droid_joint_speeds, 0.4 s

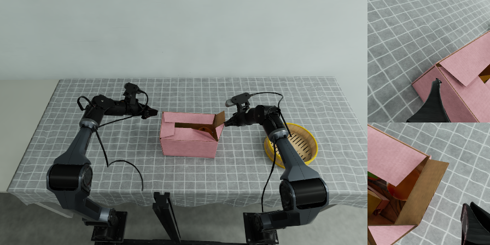R joints 8 87 -73 13 49 -22, 374 -201 200, 52 23 -82, 40 -92 -1, 0. L joints -1 90 -77 -50 59 48, 391 149 236, 39 -64 -66, -60 -72 35, 58. Camera -154 -21 939, 57 3 -82, 2 -100 -2

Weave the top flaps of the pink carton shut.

[0.00, 0.00, 0.00, 0.00, 0.00, 0.00, 1.00, 0.10, -0.37, 0.21, 0.51, -0.01, -0.45, 0.40]
